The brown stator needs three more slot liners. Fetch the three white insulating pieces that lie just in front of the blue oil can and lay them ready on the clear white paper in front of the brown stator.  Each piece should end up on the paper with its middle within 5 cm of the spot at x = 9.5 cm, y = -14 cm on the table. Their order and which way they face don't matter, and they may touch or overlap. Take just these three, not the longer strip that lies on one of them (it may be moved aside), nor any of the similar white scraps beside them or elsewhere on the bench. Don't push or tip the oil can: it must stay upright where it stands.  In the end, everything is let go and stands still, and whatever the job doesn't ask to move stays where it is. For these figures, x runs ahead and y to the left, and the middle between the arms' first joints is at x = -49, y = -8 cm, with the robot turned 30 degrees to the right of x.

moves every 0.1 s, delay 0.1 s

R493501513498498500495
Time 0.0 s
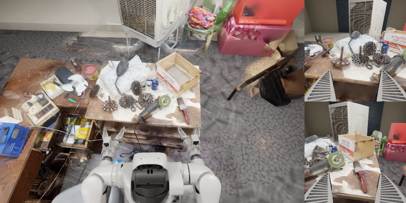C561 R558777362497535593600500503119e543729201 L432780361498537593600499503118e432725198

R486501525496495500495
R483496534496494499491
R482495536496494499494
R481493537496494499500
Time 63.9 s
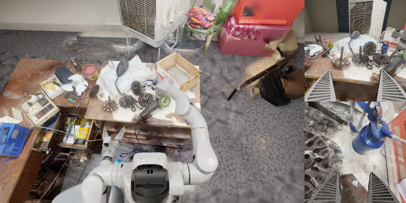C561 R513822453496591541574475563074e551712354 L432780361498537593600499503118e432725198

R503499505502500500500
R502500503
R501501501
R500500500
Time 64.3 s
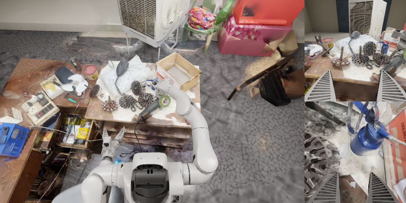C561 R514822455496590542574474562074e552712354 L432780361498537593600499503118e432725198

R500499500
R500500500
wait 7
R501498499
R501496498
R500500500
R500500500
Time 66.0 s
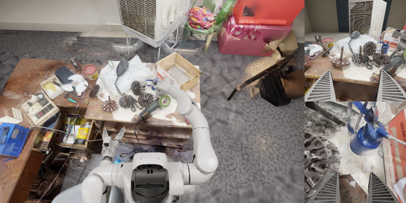C561 R514822454496590543574474562074e553711354 L432780361498537593600499503118e432725198

R499498499
hold
R500498500
R499496502
R497495503
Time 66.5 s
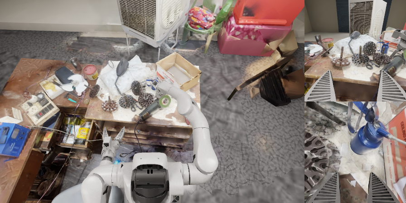C561 R514822454496591542574474562074e553711354 L432780361498537593600499503118e432725198

R497495504
R499497501499503500508
R500499498499507501508
R498501495499508502512
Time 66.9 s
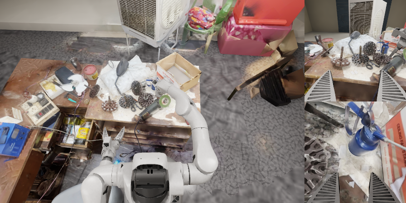C561 R514820455497591542576475560079e550711354 L432780361498537593600499503118e432725198

R500502494498508502509
R502502494498508502510
R501502495499507502507
R501502496500504501500
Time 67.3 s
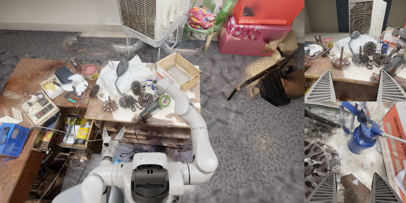C561 R513820453499591540583478551093e549713354 L432780361498537593600499503118e432725198

R501503496500503500500
R500501498500504501500e501504499
R499501500
R502504499
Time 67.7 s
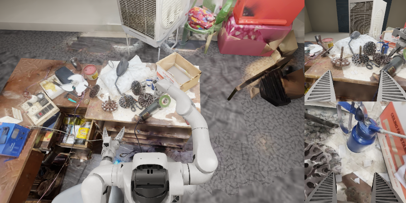C561 R513820452500591540586480546094e549713354 L432780361498537593600499503118e432725198

R501503499
R501502500
hold
R500502500
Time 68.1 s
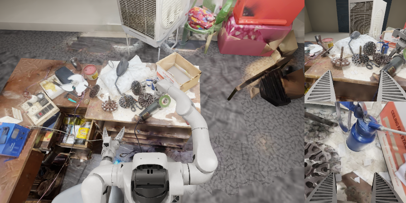C561 R514821452500592540587480546094e549714353 L432780361498537593600499503118e432725198

hold
hold
R500501500
hold
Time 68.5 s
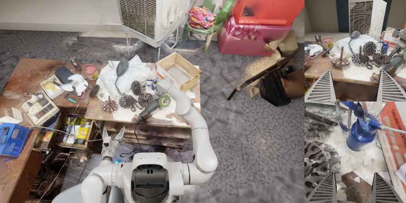C561 R514821451500592540586480546094e549714353 L432780361498537593600499503118e432725198

R500501501
hold
hold
R500501500
hold
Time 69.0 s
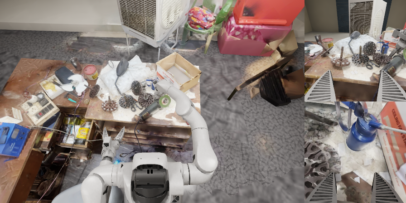C561 R514822452500592540586480546094e549715353 L432780361498537593600499503118e432725198

hold
R500501500
hold
R500502500
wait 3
R499501500
hold
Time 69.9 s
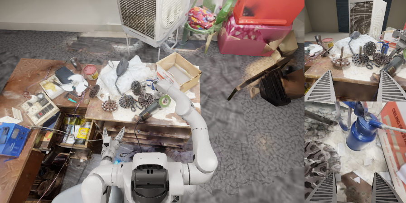C561 R514822452500592540586480546094e549715353 L432780361498537593600499503118e432725198

R500501499
R500502499
hold
hold
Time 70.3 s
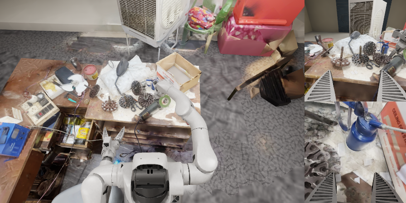C561 R514823452500591540586479546094e549715353 L432780361498537593600499503118e432725198

hold
R500502499
hold
hold
R500500500
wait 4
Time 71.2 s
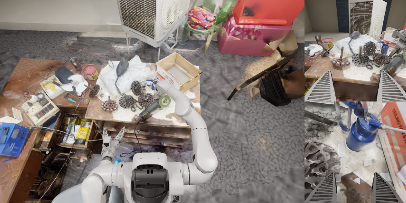C561 R514823452500591540586480546094e548716353 L432780361498537593600499503118e432725198

R501500500
R502501501501500500500
R503502502
R503502503e505500500
R503500504
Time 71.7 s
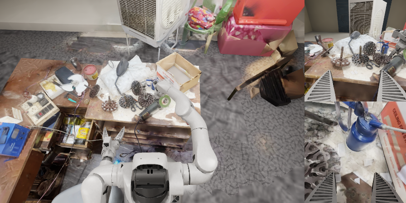C561 R514823452500592540586480546095e549716353 L432780361498537593600499503118e432725198

R505503506503500500500e507501500
R505502505e508500500
R506503507503500500500e510500501
R507501509504500500500e511500501
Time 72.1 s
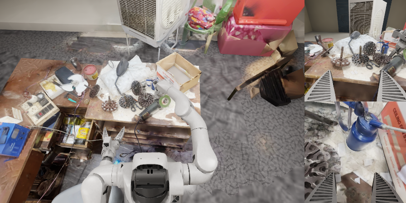C561 R514823452500592540586480546095e549716353 L432780361498537593600499503118e432725198

R508500510505501500500e512499501
R507500507503501500500
R506498504
R506496504
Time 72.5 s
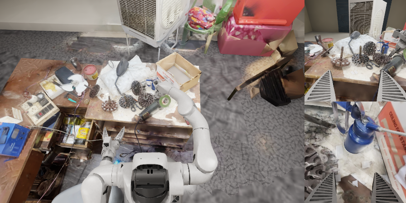C561 R515822454499590544587479545095e552715353 L432780361498537593600499503118e432725198

R507497504501500499500
R505499504
R505498505502500499500
R506498505
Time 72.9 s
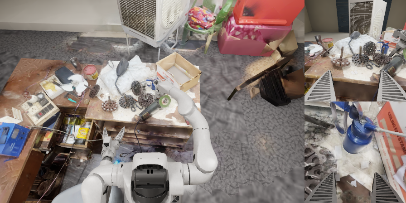C561 R515822455499590544586478545095e552715353 L432780361498537593600499503118e432725198

R506498504
R505497505502500499500
R506497505
R506497505
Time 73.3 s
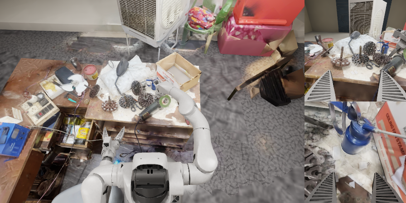C561 R516822456500589545586477545095e553715353 L432780361498537593600499503118e432725198

R506496505502501500500
R507496506
R506497505
R503497505
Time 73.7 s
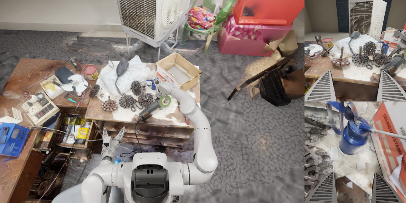C561 R517822456500589547586477545095e555715353 L432780361498537593600499503118e432725198

R504496504
R503499502
R503501502
R500500500
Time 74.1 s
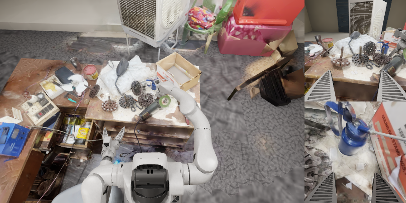C561 R517821457500588547587477544095e555715353 L432780361498537593600499503118e432725198

R500500500
R500499500
R500498500
R500497500
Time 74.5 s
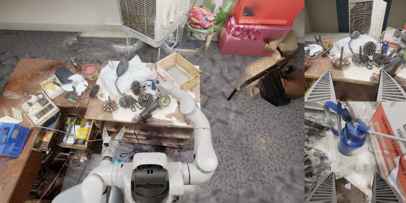C561 R518821457500588547586476544095e555715353 L432780361498537593600499503118e432725198

R500497500
R500497500
R500497500
R500497500
R500497501
